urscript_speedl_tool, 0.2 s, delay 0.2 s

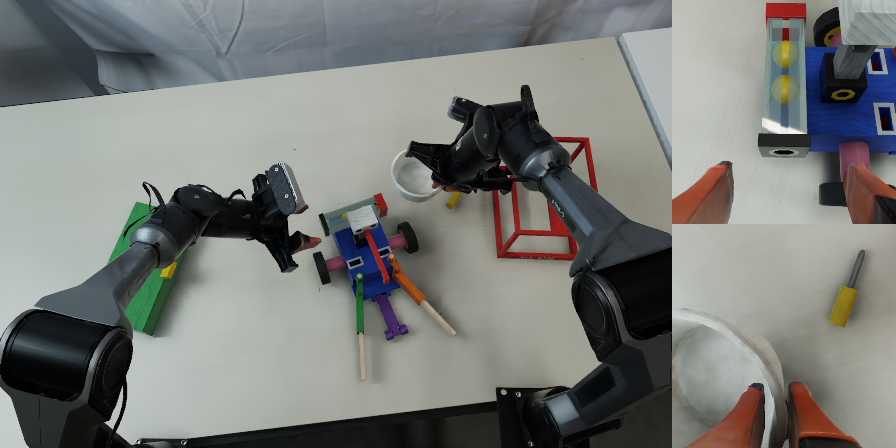R 147 736 382, -18 97 16, 93 22 -31, 5. L -77 762 319, 64 73 23, 34 0 -94, 54. Camera 867, -3 92 39, 100 4 0

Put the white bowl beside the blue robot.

speedl(in_tool([-0.023, 0.028, 0.119, -0.01, -0.02, -0.03]), a=5) # right
rq_move(255) # right
speedl(in_tool([0.000, 0.000, 0.000, 0.00, 0.00, 0.00]), a=5) # left
rq_move(116) # left
